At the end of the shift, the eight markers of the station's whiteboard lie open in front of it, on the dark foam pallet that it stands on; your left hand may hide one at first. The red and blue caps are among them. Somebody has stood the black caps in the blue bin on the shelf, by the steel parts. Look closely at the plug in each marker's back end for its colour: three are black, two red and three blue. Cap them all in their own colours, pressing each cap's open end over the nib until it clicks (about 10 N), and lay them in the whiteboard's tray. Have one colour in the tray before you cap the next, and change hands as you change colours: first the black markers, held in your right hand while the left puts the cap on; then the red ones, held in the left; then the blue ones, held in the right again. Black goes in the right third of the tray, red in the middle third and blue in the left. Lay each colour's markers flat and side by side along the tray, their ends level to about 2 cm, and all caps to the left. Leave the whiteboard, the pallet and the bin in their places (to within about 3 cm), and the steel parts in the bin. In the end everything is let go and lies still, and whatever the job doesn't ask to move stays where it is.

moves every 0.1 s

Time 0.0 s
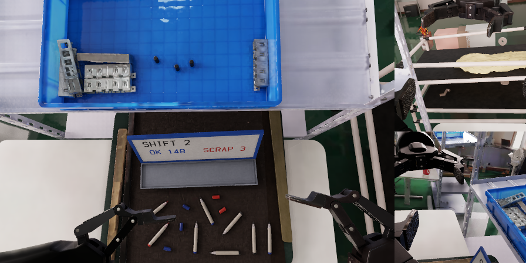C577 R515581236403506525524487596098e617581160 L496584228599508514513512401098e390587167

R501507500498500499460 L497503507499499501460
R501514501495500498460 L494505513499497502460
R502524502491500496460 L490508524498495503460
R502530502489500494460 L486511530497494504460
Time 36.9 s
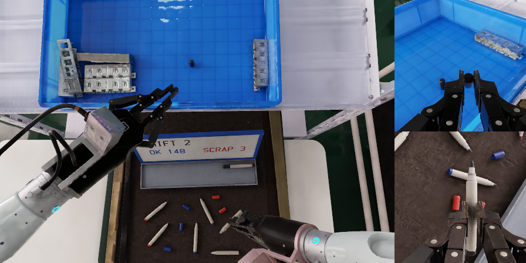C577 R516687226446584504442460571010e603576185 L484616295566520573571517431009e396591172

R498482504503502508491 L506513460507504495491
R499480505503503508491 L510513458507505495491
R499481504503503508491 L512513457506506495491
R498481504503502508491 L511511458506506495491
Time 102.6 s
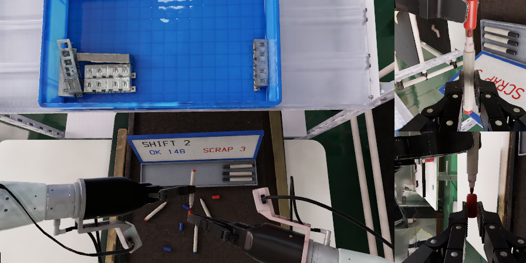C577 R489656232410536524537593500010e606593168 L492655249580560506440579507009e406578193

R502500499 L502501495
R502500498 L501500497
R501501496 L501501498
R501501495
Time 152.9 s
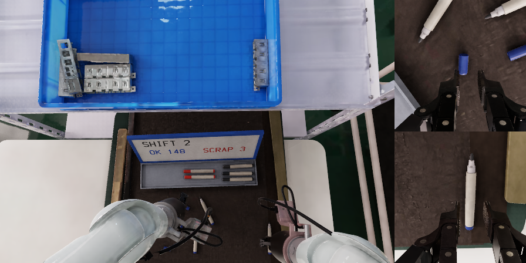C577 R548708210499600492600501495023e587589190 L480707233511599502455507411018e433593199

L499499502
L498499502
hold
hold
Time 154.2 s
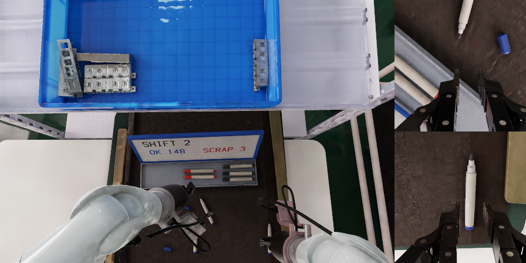C577 R548708210499600492600501495023e587589190 L485701245521598507425520438018e431588202

L504491520506517498500
L504493518506517498500
L503494516506517499500
L502495515506517499500
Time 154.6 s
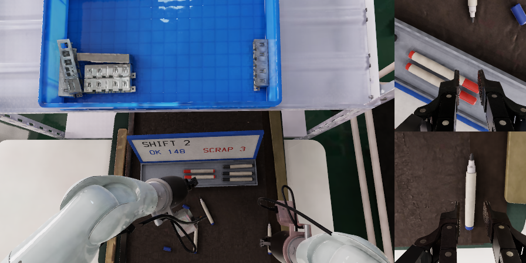C577 R548708210499600492600501495023e587589190 L487698252525596509411527462018e431586203

L503495513506517499500
L502495512506517500500
L502495511506517500500
L502495511506517500500
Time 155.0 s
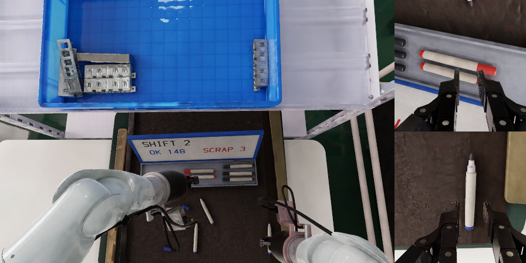C577 R548708210499600492600501495023e587589190 L488696256528595511405529490018e431584204

L502496510507518500500e497493503
L502496510507518500500e498493503
L499496510507517501500
L499497509506516502500
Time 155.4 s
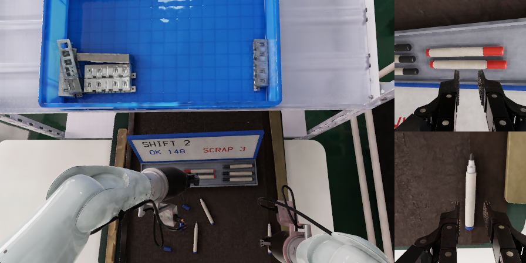C577 R548708210499600492600501495023e587589190 L489695259530594512405528515018e430583205

L500499505506518502500
L502499504506518502500
L503500503506517501500
L502501504506518501500
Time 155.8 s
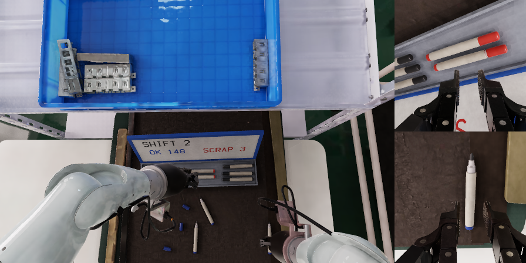C577 R548708210499600492600501495023e587589190 L489694261531594513414522546018e431582205

L502502503506518502500
L501503502506517502500
L504502501507518502500
L502504500506517502500
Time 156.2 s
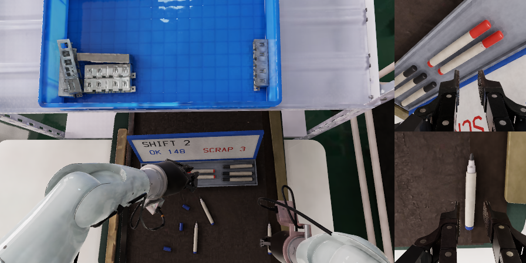C577 R548708210499600492600501495023e587589190 L490695262532594513427516566018e431582205

L501504500506518502500
L500504500506517502500
L502504500506517502500
L501504499506518502500
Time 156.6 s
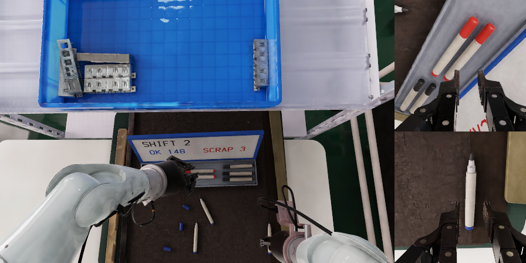C577 R548708210499600492600501495023e587589190 L490696262533594513447506585018e431583205

L501504500506518502500
L501505500506517502500
L502505500506517502500
L502504498506518502500
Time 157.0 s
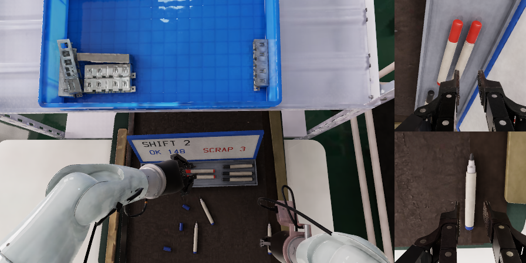C577 R548708210499600492600501495023e587589190 L490697263533593514476495597018e431584205

L502504499506517502500
L502504499506517502500
L501505499504512501500
L502504499502506500500
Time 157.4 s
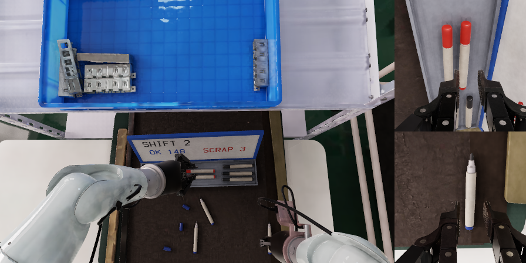C577 R548708210499600492600501495023e587589190 L491698262534593514496487599018e431584204

L502503500
L502501500
L502501499
L502501499
L502501499
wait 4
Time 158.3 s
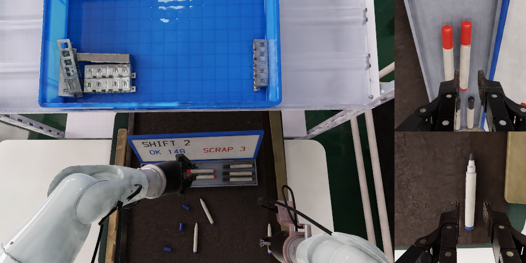C577 R548708210499600492600501495023e587589190 L491699262534593514497487599018e432585204

L501503500500502500500
L502507500500503500500
L503510500
L504511500
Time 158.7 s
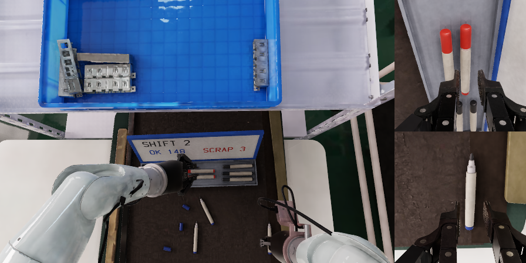C577 R548708210499600492600501495023e587589190 L492701263535593513500486599018e435586204

L504509501
L503508500
L503507501
L503508500
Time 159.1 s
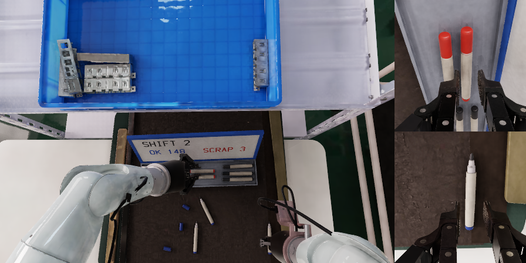C577 R548708210499600492600501495023e587589190 L493704263535593513500486599018e438587205

L503507501
L502504500
hold
hold
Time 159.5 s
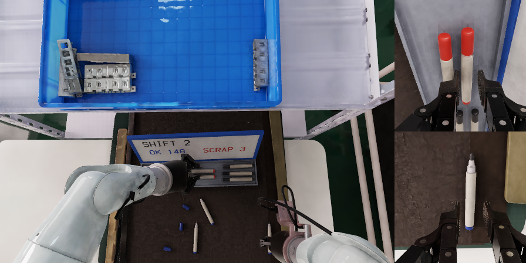C577 R548708210499600492600501495023e587589190 L494706263535593513500487599018e440588205

hold
hold
L500501500500500500482
L500501500500500500482
L500500500500500500490
